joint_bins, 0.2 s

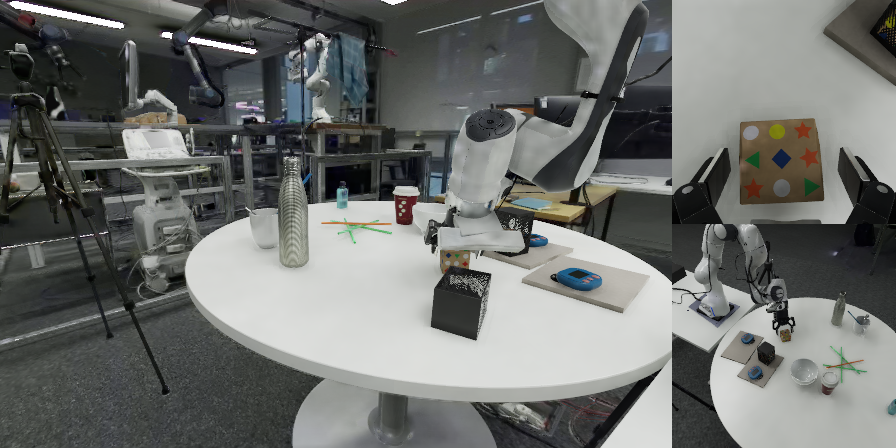R joints 24 23 -18 -136 -88 161 137, 523 20 39, 40 -40 -83, -69 -72 2, 87. Camera 71 625 300, 82 -51 -26, -53 -85 1

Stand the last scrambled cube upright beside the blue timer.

128 128 128 128 128 128 128 255
